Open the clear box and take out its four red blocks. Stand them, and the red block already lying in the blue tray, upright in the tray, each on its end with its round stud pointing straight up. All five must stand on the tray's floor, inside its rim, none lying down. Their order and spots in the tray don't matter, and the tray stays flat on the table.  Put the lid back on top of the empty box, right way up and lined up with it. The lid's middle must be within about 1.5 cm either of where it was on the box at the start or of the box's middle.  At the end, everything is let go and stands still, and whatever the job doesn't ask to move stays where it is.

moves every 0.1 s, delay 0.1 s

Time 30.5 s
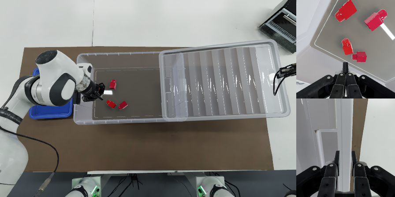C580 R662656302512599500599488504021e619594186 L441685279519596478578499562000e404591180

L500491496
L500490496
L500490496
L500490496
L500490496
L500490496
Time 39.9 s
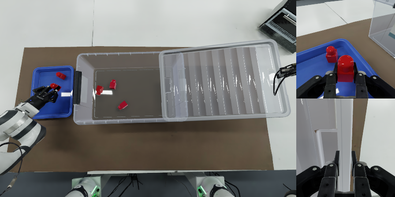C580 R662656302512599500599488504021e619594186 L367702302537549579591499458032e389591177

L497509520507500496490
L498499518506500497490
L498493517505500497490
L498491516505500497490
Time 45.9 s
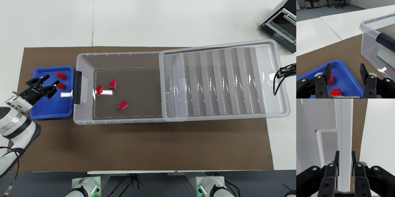C580 R662656302512599500599488504021e619594186 L378679307545544578587500450064e393587169

L574454455484510506500
L576463455483511508500
L578478456483511509500
L578489457483511510500
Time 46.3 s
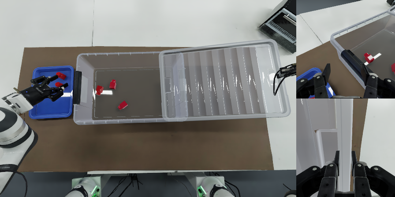C580 R662656302512599500599488504021e619594186 L402663299552556564579496439066e401582155

L576508459483510510500
L574521460484510511500
L570536462484509512500
L566546464485509513500
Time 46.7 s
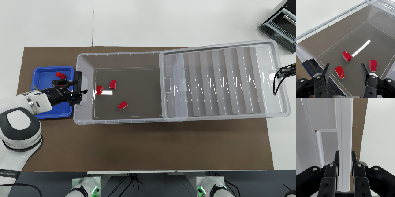C580 R662656302512599500599488504021e619594186 L431665289556570545569491428066e405581149

L561555468486508513500
L558562472487507513500
L551567478489504511500
L546568481490502510500
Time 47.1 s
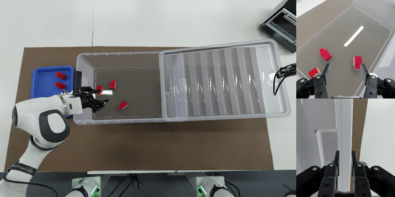C580 R662656302512599500599488504021e619594186 L450678281553579532563488423066e408582153

L535562485492501509500
L527555487494500508500
L516542491496499506500
L508533493498498505500
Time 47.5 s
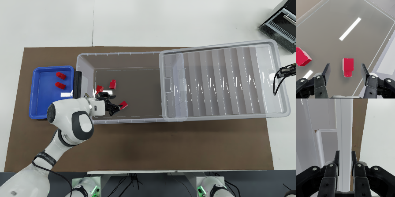C580 R662656302512599500599488504021e619594186 L463696277550583524561486422066e410584162

L501520496499498504500
L497510497499498504500
L496503497500498503500
L496500498500498503500
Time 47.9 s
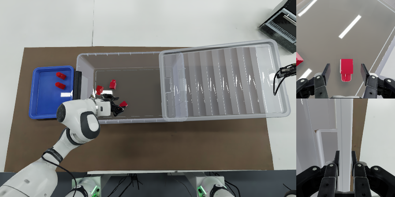C580 R662656302512599500599488504021e619594186 L465702276548585523562486423066e410585167

L496500498500498503500
L496500497500498503500
L496500497500498503500
L496500497500498503500
L496500497500498503500
L496500497500498503500
L497501497500498503500
L497501496
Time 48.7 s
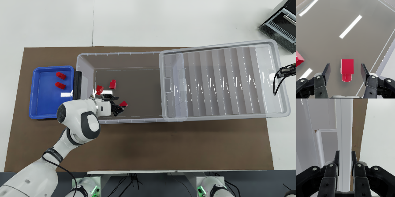C580 R662656302512599500599488504021e619594186 L465702277547585524563487423066e410585167

L497500496
L496500496
L496499497
L495499497
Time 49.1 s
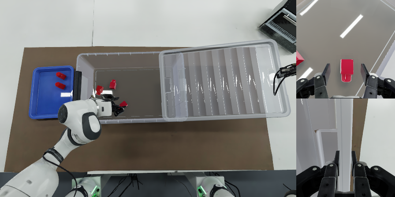C580 R662656302512599500599488504021e619594186 L465703277546585524563487424066e411585167

L496508496
L496517494
L497527493500501501500
L499534494
L502532497
L503527499
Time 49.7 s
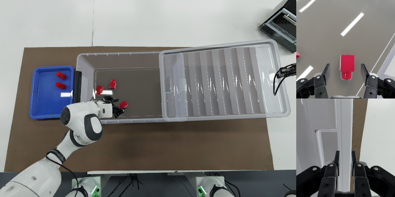C580 R662656302512599500599488504021e619594186 L464709274545586523564488424066e411586169

L503518500
L503510501
L503504502
L503501503
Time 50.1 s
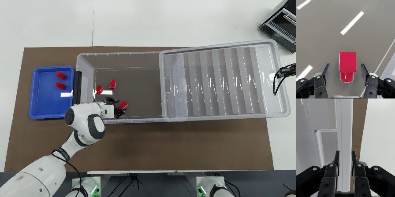C580 R662656302512599500599488504021e619594186 L464715274544587523564487424066e411588173

L503500503501501499460
L503500503501501499460
L503500503501501499460
L503500503501501499460
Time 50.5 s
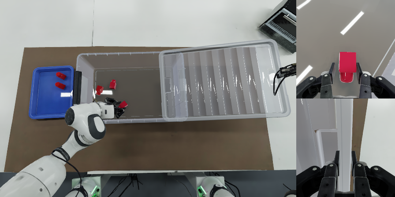C580 R662656302512599500599488504021e619594186 L464715274544587523563488424039e411588173

L503501502501501499468
L503501502501501499468
L502501502501501499468
L501501503
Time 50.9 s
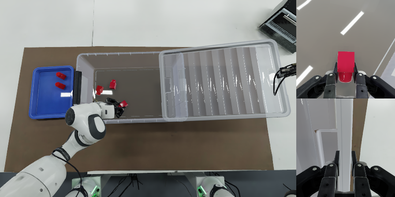C580 R662656302512599500599488504021e619594186 L465715274544587523563488423032e411588173

L501501503
L501501503
L501501503
L500489504500498499490
L498476506499495500490
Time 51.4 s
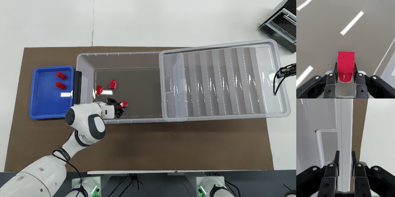C580 R662656302512599500599488504021e619594186 L465714274545587523563488423032e411587172

L493457509497490503490
L486440509495485506490
L477429508492479508490
L469424506489475509490
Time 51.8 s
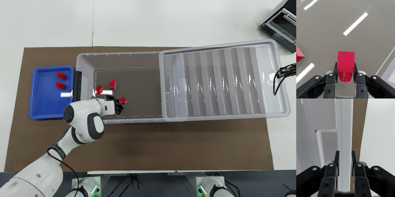C580 R662656302512599500599488504021e619594186 L463703279539589526572489431032e411586168

L459428506486470510490
L452434507484467511490
L446443510482464511490
L442449513481462511490
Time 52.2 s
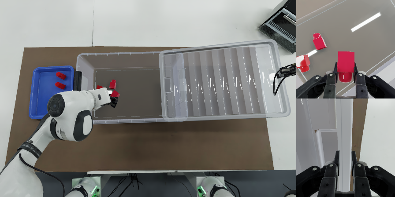C580 R662656302512599500599488504021e619594186 L456684282526594523588487454032e409583160

L438456514480461510490
L437460515479460509490
L437465515478460507490
L437469516477460506490
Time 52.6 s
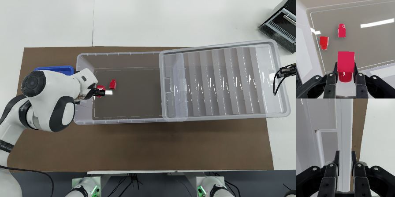C580 R662656302512599500599488504021e619594186 L442669285514598512599487491032e407583161

L436474516477459503490
L435477516477459502490
L433484515477458500490
L435488515477458497490
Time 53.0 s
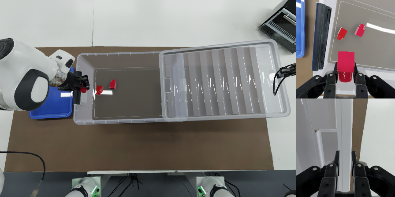C580 R662656302512599500599488504021e619594186 L426660288513599496594489531032e404587172

L438495515478458493490
L440500516479458490490
L441505518480458488490
L442509518481457487490
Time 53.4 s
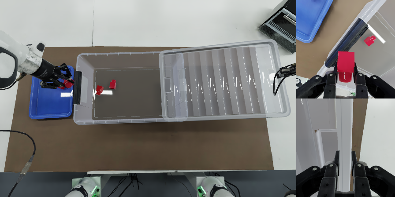C580 R662656302512599500599488504021e619594186 L408659293526595485573491568032e398594184

L443512519483458485490
L443513519484458484490
L444515519486458483490
L444517518487458482490
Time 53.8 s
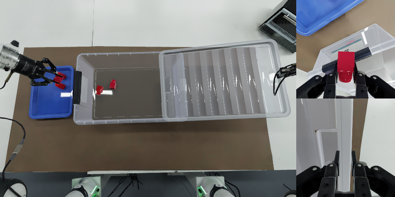C580 R662656302512599500599488504021e619594186 L391665301551585490533492594032e388602193

L445520519490459481490
L444523521492458481490
L444529521494458481490
L445533520496458481490
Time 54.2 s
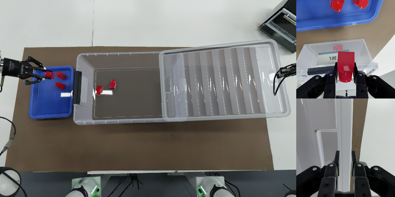C580 R662656302512599500599488504021e619594186 L376671309566574507497493600032e380607195

L446540518498460481490
L448545517499461481490
L453551514500464483490
L457555512500467485490
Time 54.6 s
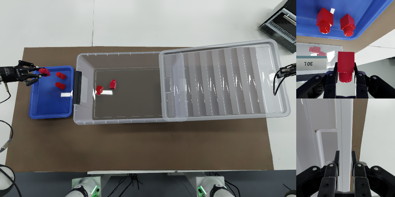C580 R662656302512599500599488504021e619594186 L358686319570559540453496588032e373610195

L469553506501474488490
L478549503502480491490
L488537499501487494490
L493527497500491496490
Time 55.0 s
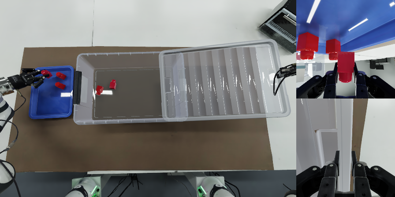C580 R662656302512599500599488504021e619594186 L350702322564552556434499575032e370613197

L496512496500495497490
L497501495501497498490
L497496495
L497494494
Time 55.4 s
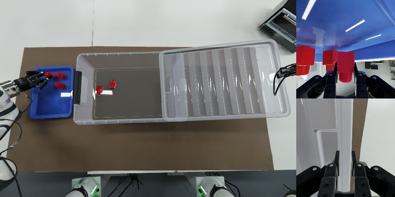C580 R662656302512599500599488504021e619594186 L350708322562552559431500572032e369615198

L497494494
L498495494
L498495494
L498495494
L498495494
L498495494
L498495494
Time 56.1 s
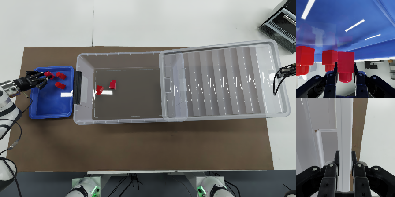C580 R662656302512599500599488504021e619594186 L349708322562551560430500572032e369615198

L499495494
L501495495
L502495497
L503496498
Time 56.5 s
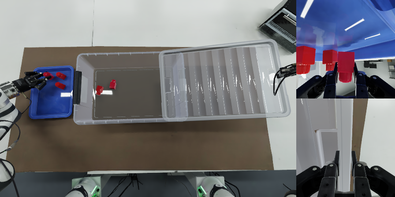C580 R662656302512599500599488504021e619594186 L348707321562550561430500571032e368615197

L503497498
L502498498
L502498498
L502497498
L502497499
L502497499
L501497499
L501497498
L501498498
L501498498
L501498498
L502502499
L502506499
L502510499
L501513500
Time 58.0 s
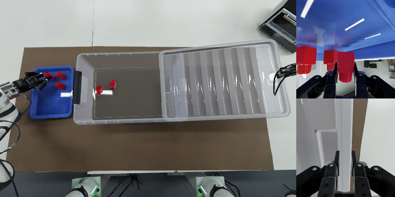C580 R662656302512599500599488504021e619594186 L349708321562550561430501571032e368614197

L501513501
L500512503
L499510504
L499508504
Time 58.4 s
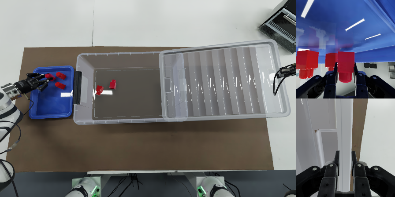C580 R662656302512599500599488504021e619594186 L349710320562550561430501571032e368615197

L499507504
L499506504
L499506504499500500524
L499506505499500500524
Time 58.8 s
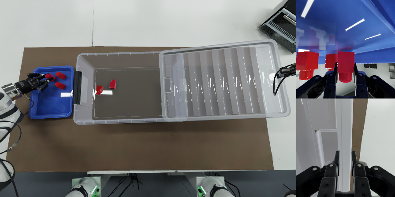C580 R662656302512599500599488504021e619594186 L349711320562550561430501571032e368615197

L499505505499500500524
L498505505500500500516
L498504505
L498504505
